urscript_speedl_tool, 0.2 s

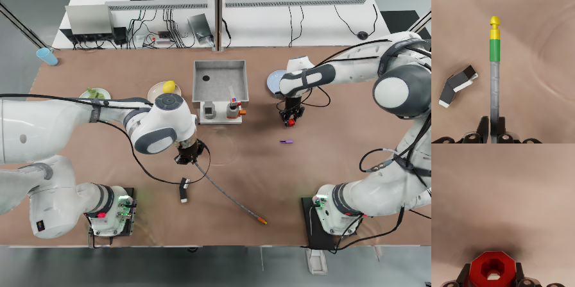R 414 916 462, 16 85 -51, 96 0 29, 43. L -97 733 200, 6 98 -19, 78 7 62, 9. Camera 937, -1 94 35, 100 1 0

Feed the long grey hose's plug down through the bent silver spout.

speedl(in_tool([0.000, 0.000, 0.000, 0.00, 0.00, 0.00]), a=5) # right
rq_move(246) # right
speedl(in_tool([-0.017, -0.003, -0.100, 0.04, -0.11, 0.16]), a=5) # left
rq_move(255) # left
